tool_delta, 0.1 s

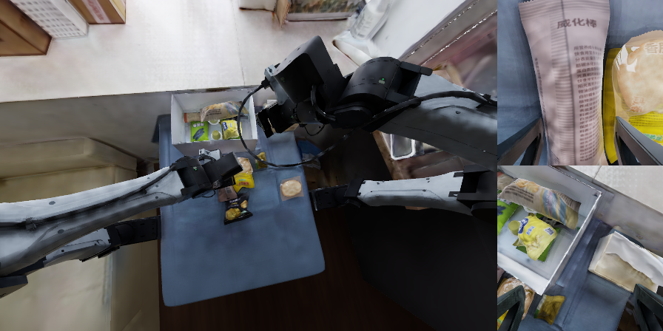R 92 361 236, -29 83 47, 80 -5 59, 97. L -67 539 62, 14 98 13, 96 -16 24, 63. Camera 569, 6 98 21, 100 -6 0

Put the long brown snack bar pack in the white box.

R491512488491503510501 L498496502502498500495
